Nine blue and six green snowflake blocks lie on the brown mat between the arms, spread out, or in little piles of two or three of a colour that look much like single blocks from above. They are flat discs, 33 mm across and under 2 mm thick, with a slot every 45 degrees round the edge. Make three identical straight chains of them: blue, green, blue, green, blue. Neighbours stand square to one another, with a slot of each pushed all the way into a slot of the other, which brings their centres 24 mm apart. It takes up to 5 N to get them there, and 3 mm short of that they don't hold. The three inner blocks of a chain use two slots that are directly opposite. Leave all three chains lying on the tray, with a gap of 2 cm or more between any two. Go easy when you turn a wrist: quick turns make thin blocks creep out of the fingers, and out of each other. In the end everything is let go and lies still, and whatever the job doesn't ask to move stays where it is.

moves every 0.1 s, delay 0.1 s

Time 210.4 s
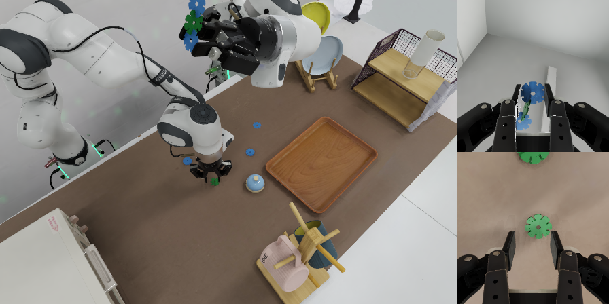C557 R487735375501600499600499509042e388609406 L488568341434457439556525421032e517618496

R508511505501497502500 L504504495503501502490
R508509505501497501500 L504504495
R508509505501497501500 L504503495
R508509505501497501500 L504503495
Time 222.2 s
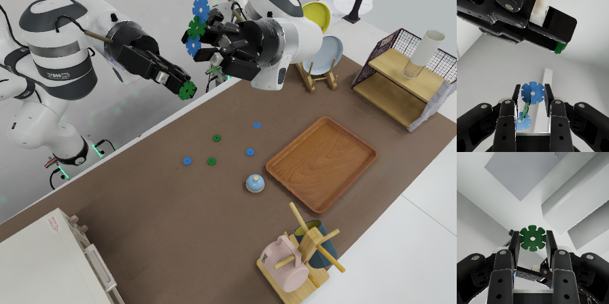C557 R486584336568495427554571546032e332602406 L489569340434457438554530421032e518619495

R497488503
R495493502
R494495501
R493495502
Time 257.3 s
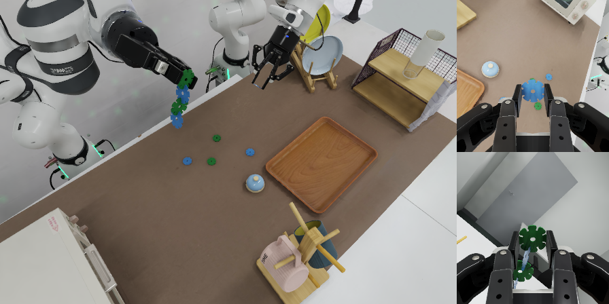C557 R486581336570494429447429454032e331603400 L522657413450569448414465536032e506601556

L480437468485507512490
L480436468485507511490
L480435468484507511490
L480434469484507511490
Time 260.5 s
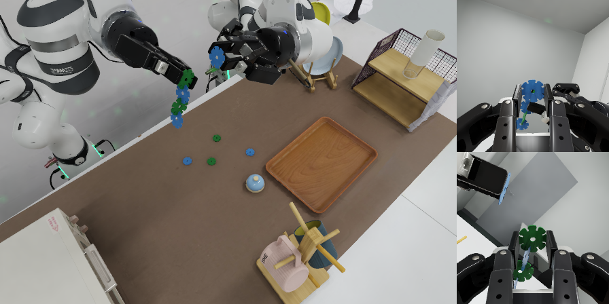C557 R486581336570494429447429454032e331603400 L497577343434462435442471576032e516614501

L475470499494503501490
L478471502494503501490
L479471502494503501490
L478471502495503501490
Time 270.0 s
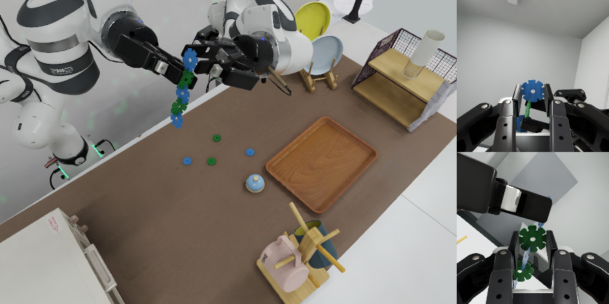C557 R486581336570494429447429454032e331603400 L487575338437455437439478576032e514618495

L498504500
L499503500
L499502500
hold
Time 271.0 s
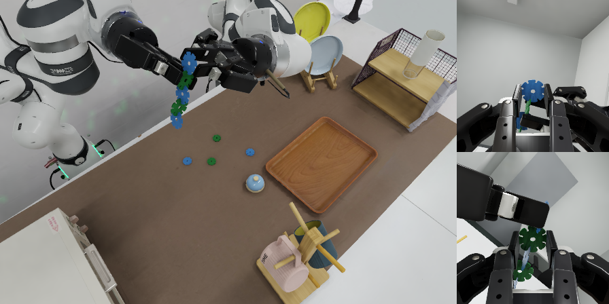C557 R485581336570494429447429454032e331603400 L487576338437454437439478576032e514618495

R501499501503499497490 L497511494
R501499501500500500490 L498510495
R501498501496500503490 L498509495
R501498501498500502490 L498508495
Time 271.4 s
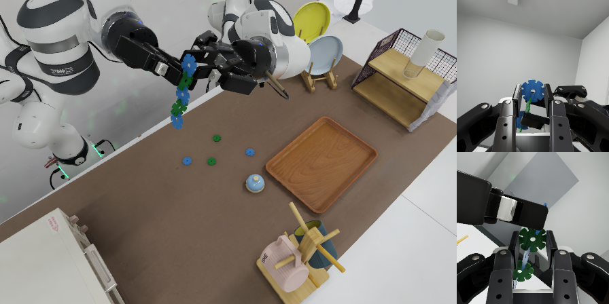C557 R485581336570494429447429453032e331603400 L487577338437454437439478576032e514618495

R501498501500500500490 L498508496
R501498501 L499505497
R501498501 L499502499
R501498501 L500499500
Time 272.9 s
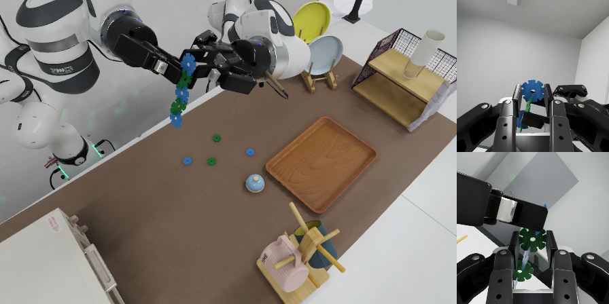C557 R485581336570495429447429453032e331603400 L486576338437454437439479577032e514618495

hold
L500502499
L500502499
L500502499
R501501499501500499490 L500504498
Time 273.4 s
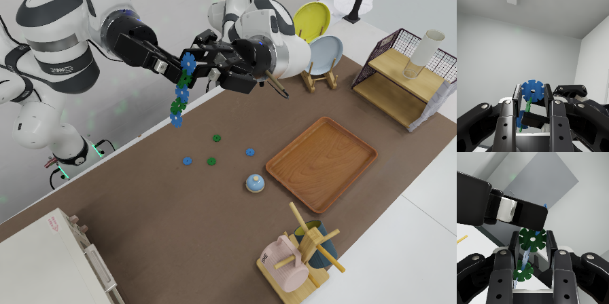C557 R485581336570494429447429453032e331603400 L486576338437454437440478577032e514618495

R501501499502500498490 L499507496501498500490
R501501499503500497490 L498509495500500499490
R501501499503500496490 L498511495500502499490
R501500499498500502490 L498510495500500499490
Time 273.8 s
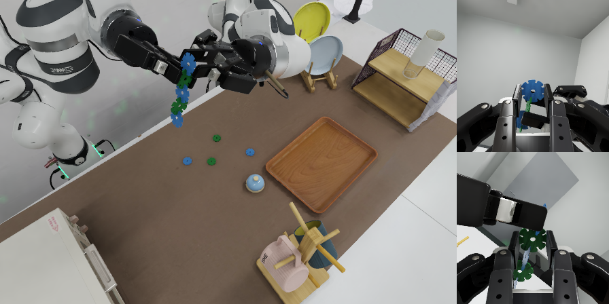C557 R485581336570494429446431452032e331603400 L486576338437454437440478577032e514618495

R501500499493500507490 L499510495501498500490
R501499500494500505490 L499509495500499500490
R501499500498500501490 L498509496500500499490
R502498501 L499506498
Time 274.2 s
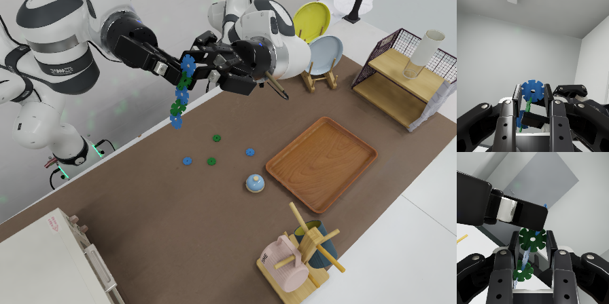C557 R485581336570495429447429453032e331603400 L486577338437455437440478577032e514618495

R502498501 L500503499
R502498501 L500500500
R502499501 L500499501
R502499500 L500500501
R502499500 L501500500
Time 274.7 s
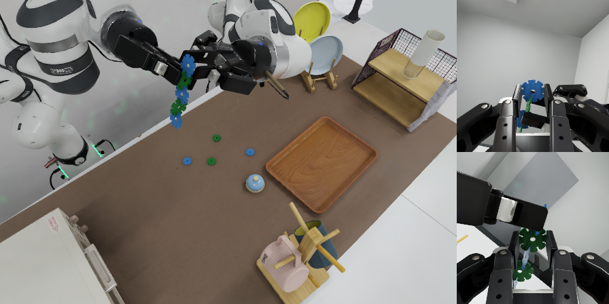C557 R485581336570495429447430453032e331603400 L486577338436455437440479577032e514618495

R502499500
R502499500
hold
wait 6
L499500500500500500514
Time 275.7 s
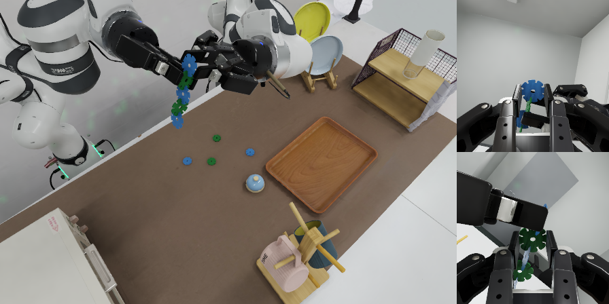C557 R486581336570494429447429453032e331603401 L487577338436455437439479577032e514618495

L498500500500500500511
L498500500500500500511
hold
R498502497
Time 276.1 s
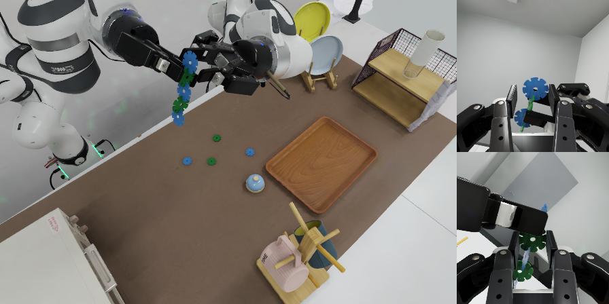C557 R486580337570494429447429454032e331603401 L487577338436455437439479577043e514618495

R498503496 L498499501
R498503496 L497498500
R498503496 L496497499
R498503497 L496497499
R499502498 L497497499
R499502500 L497498498
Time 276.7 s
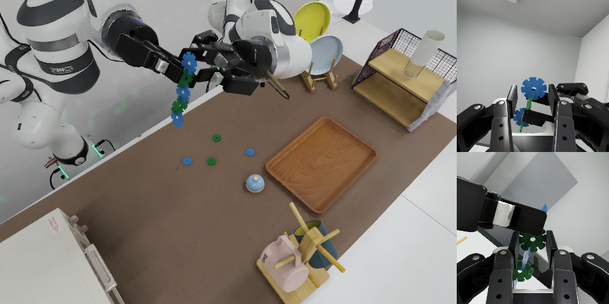C557 R486580336570494429447429454032e331603401 L487577338436455437440479577043e514618495

L497498498
L498499498
L499500498
hold
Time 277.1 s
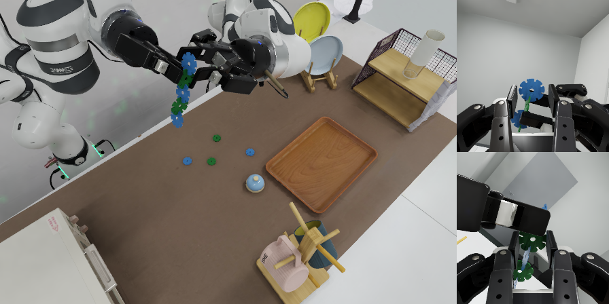C557 R486580336570494429447429454032e331603401 L486576338436455437439479577043e514618494

hold
hold
hold
R500501500 L500500500500500500460
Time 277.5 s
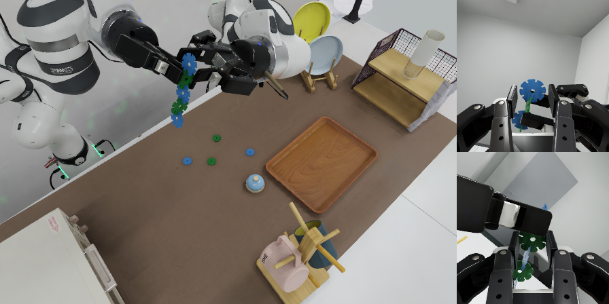C557 R486581336570494429447429454032e331603401 L486576337436455437439479577043e514619494

L500500500500500500460
L500500500500500500460
L500500501500501500469
R499500500500500500514 L500500501500501500469
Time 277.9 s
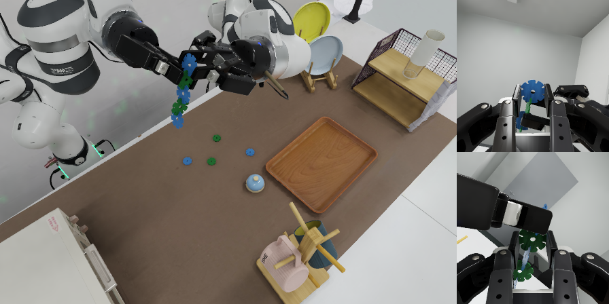C557 R486581336570494429447429454032e331603401 L486576337437455437439479576032e514619494

R500500500500500500509 L500500501500501500469
R499500500500500500509 L500500501
L500500501
L500499501
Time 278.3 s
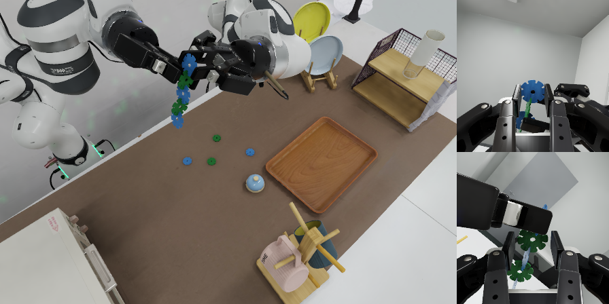C557 R486581336570494429447429454042e331603401 L486576337436455437439478577032e514619494

hold
R489501511500500502500
R479503522499500504500
R469504532499500506500
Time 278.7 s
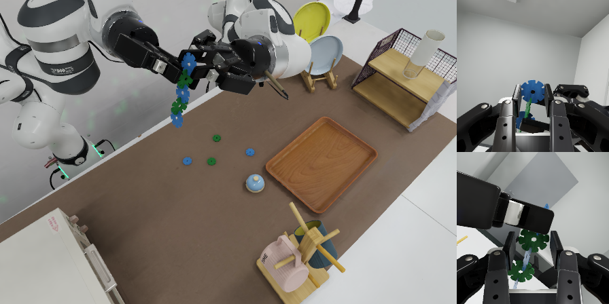C557 R486581336570494429447429454041e330603401 L486576337436455437440479577032e514619494

R467504528499501506500
R464512530499501510500
R464521530498502514500
R465528533498502517500
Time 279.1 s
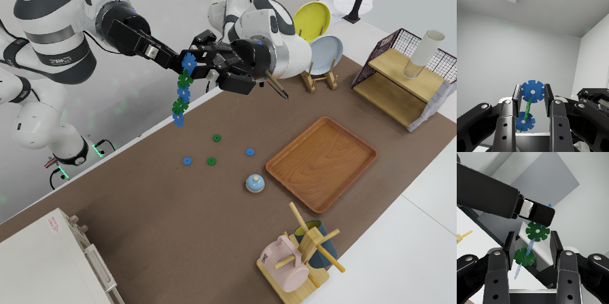C557 R481582345571496430452425455041e324605402 L486576337436455438440479577032e514619494

R472523525498502513500
R477527525498501514500 L508503508
R481533524499501515500 L516506517
R483539527499500518500 L523509525
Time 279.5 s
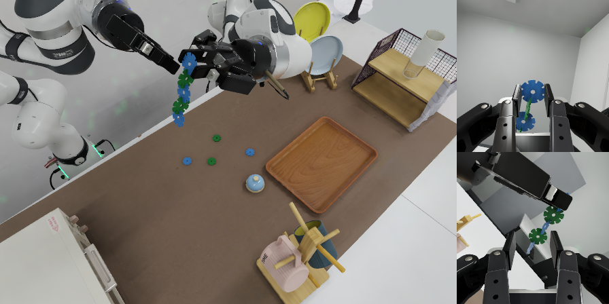C557 R476589353570503429462418458041e318607404 L486576338436455438440479577032e514618494

R485531522499500514500 L521509525
R488532522499500514500 L522509531505500500490
R490534523499499515500 L521510535509500500490
R492539527499499518500 L522511540512502500490
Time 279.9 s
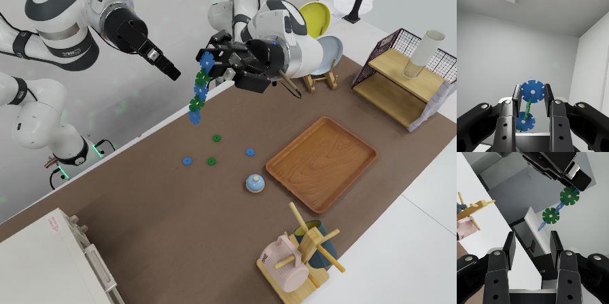C557 R475598360569511429473412460041e316608405 L493578341435456438441478578032e516616498

R492531523499499514500 L518510536510501500490
R494532524499498515500 L519512537511501500490
R496534524500498516500 L519514538512502499490
R499539527500497518500 L521516540514503499490
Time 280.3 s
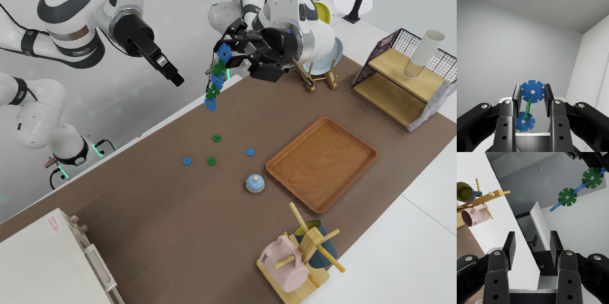C557 R475608366568519429486409462041e316608406 L500580348433462436442471576032e517611505

R499530523500498515500 L517513534511502500490
R502532524500497515500 L519514535511501500490
R505535525501496517500 L519517535512501500490
R508541528501496519500 L521519538513502500490
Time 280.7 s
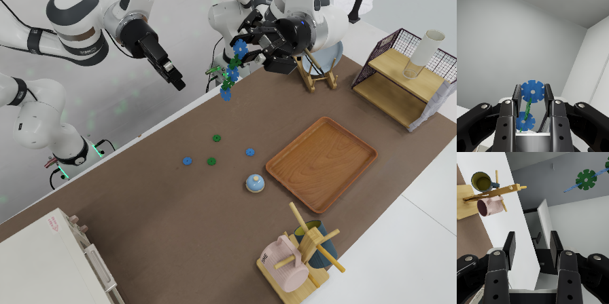C557 R475617373566527430499407463041e316608405 L506583355431471433444462574032e518608512

R507532522501497516500 L516514533510501500490
R508533522501496516500 L518515534510501500490
R508536523501495518500 L519518534512501500490
R508539525501495519500 L521521535513501500490
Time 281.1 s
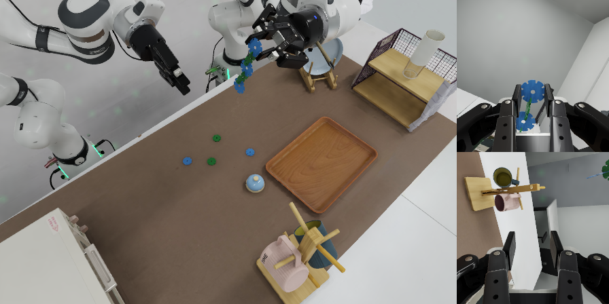C557 R477627378564536432513408463041e319606405 L513586361430479432445455570032e519606517

R508543528501494521500 L525523536514501500490
R509545528501493522500 L527525537515501500490
R508542526501493521500 L524524535514501500490
R508542524502493521500 L524526533514500500490
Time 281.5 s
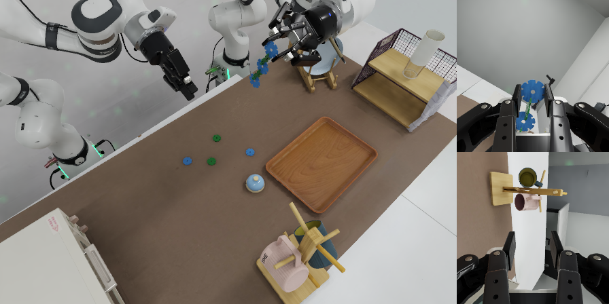C557 R479639384561547436531412465041e324605404 L522593367429490431446445564032e519605521

R508543523502492521500 L525528532515500500490
R507538520502492520500 L521526529513500500490
R508539518503491520500 L522527528513499501490
R508540517504491521500 L523529527514499501490
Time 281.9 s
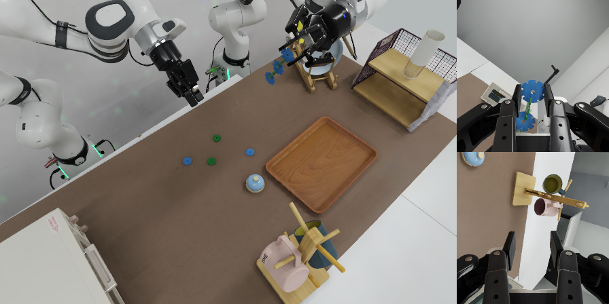C557 R480651389555557440548419467041e329603404 L531601373428502430445437555032e521604524

R508535516504491519500 L519527524513499500490
R509536515504490519500 L521528524513499500490
R510537515505489519500 L522530522514499500490
R510533514505489518500 L519528520512499501490
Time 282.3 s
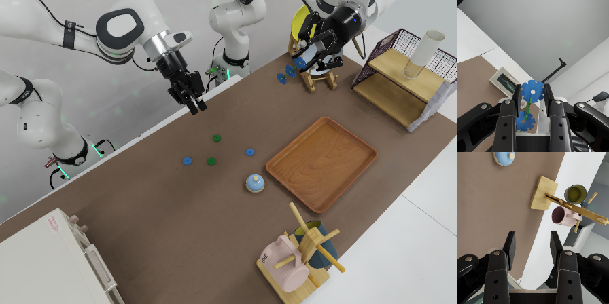C557 R481663392548568445564429469041e334602403 L540609378429513431444430544032e522604525

R511534514506488518500 L521530518513499501490
R512536514506487518500 L523533516513498500490
R512532513506488517500 L521531514512498500490
R512534512507488517500 L523531513513498500490
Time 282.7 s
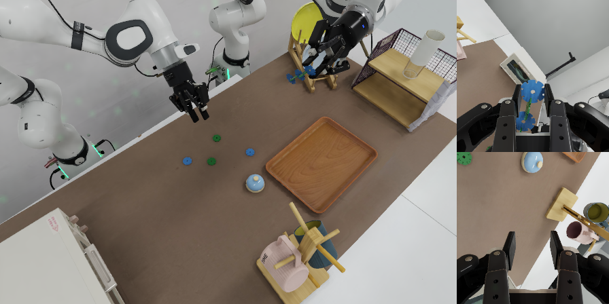C557 R481674393541577451577442473041e340601403 L548618382431524432443424531032e523604525

R512535512507487517500 L524531513514498500490
R512531511507487515500 L522527512512498500490
R512533511508487515500 L524527511512498500490
R511535511508486516500 L526529511513498499490
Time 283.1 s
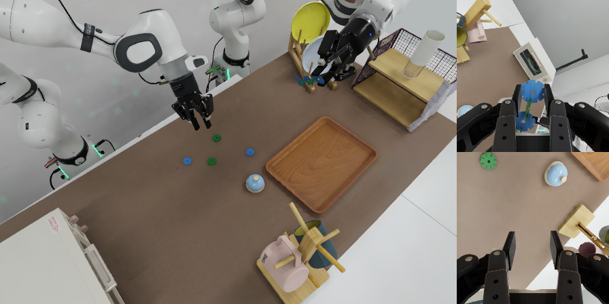C557 R481684394533585459587456479041e346600402 L556628386433535434441421518032e525605523

R511531510508487515500 L523526509512498499490
R511533510508486515500 L525527509512497499490
R512534510509485515500 L526528510512497499490
R512531510509486513500 L523525509511497500490
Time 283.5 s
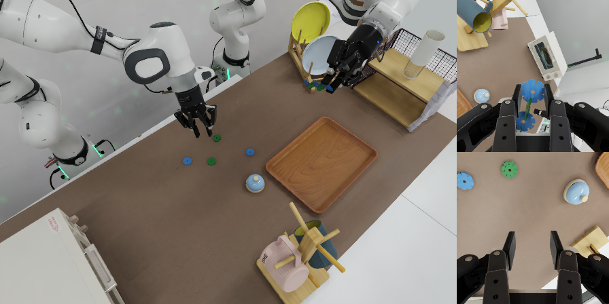C557 R481695394524592468595471486041e353600403 L564637389437545437439421504032e528606521

R512532509509486513500 L525526510512497500490
R512534510510486513500 L526528510513497499490
R512531510509486512500 L523525509511497499490
R513532510510486512500 L524526509511496499490
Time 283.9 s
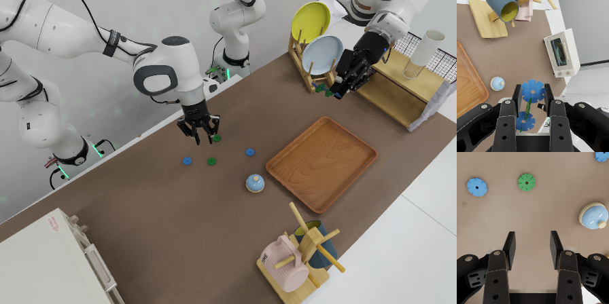C557 R481705394514597478599485496041e360601404 L573646392440554441438422490032e530608518

R514534511511485512500 L526528510512496499490
R514530511510486510500 L523525510511496499490
R514532510510486511500 L525526510511496498490
R513534510511485511500 L526528510512495498490
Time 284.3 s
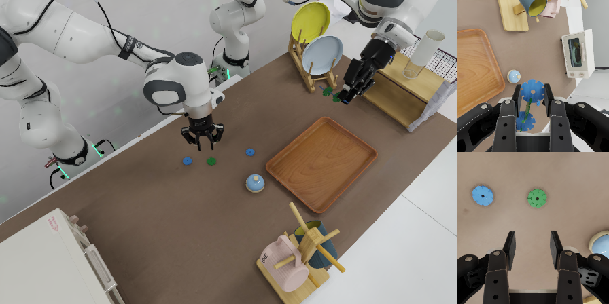C557 R482715395505599489600496507041e369602406 L581655395445563446438425477032e533610516

R512530509511486510500 L523525509511496498490
R511532507508490508500 L524527509511495498490
R510533505506493505500 L525530509511495498490
R509529506504495503500 L522527508510495498490
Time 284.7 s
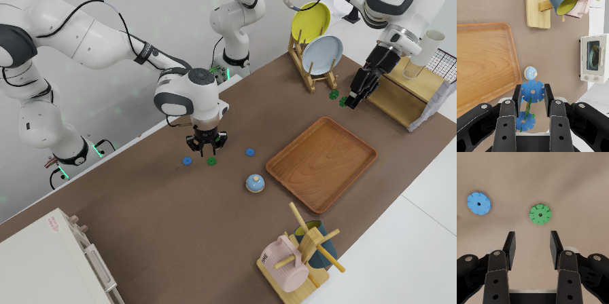C557 R482725396497600497599504516041e378605408 L589664398450572451437431463032e536612513

R510526507504496501500 L522530507510494498490
R511523508503497500500 L522533506511493497490
R511518508503497500500 L520531505509494497490
R510514508503497499500 L519534504510494496490
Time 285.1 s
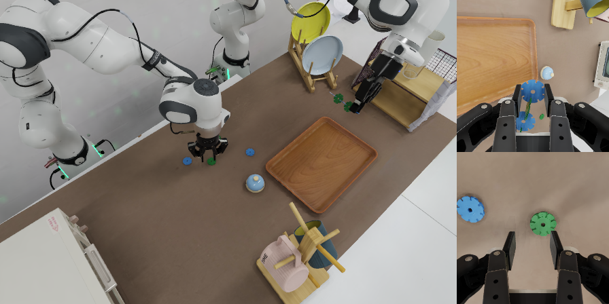C557 R482733396494600497598506518041e384607409 L596674401455579458438439451032e538614510

R510511508503497499500 L518537504510493496490
R510507507504497499500 L515534503509493496490
R509505507504497499500 L513537502509493496490
R509503507504497499500 L511540502510492495490
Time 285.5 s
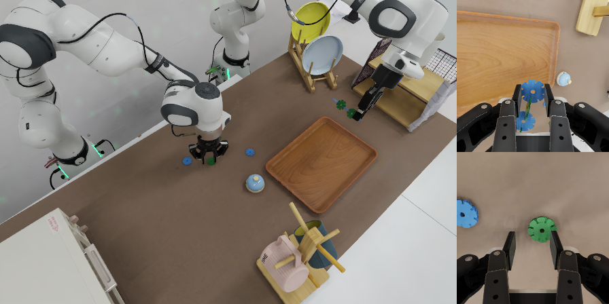C557 R482736396494600497598507518041e386608410 L603685403461585464440447440032e540617506

R509501507503497499500 L508537502509493495490
R509501508503497499500 L505540502509493495490
R509501508503497499500 L503544503510492495490
R509501506503498499500 L501541504509493495490
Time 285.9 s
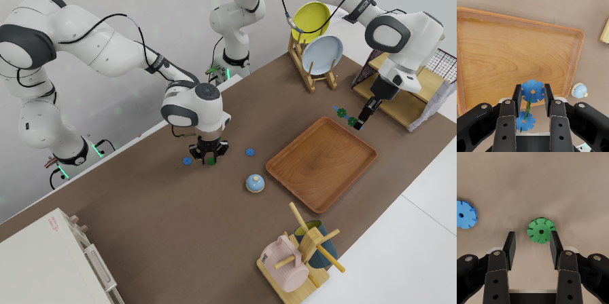C557 R483737396494600498598506519041e386608410 L607696403469590471443458430032e540619503

R507501503 L499543504509492495490
R505501501 L498545504509492495490
R503501500 L496541504508492495490
L495544504506494496490
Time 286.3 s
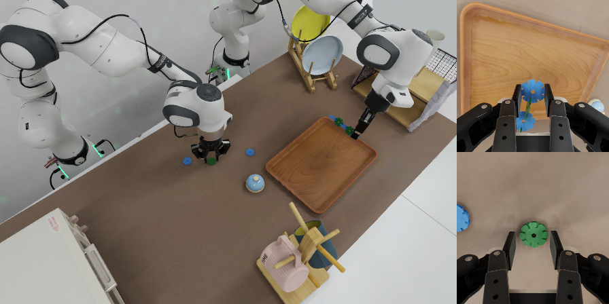C557 R485737397495600500598505520041e387609410 L609709403476595479447469421032e540622499

L494543504504496497490
L495541505503497498490
R498499500 L495529506502498499490
R498499500 L495524505
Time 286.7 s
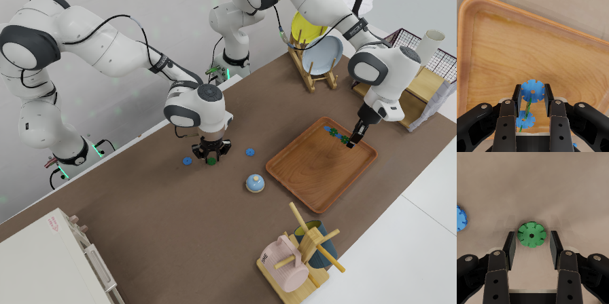C557 R485737398495600500598505520041e388609410 L609721403480596483450475417032e539624496

R498499500 L494520504
R498499500 L494519504
R498499500 L493519503
R498499500 L492517502
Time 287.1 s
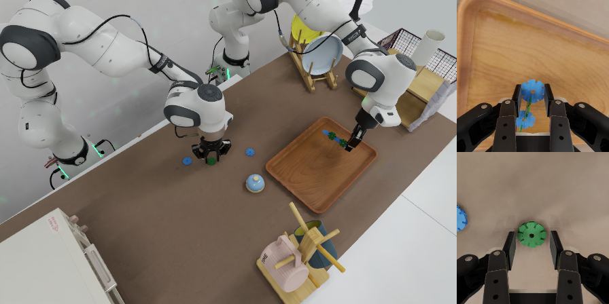C557 R485737397495600500598505520041e388609410 L609726404481597484451477416032e540626494

R498499500 L491513502
R498499500 L491512501
R498499500 L491511501
R498499500 L491512501
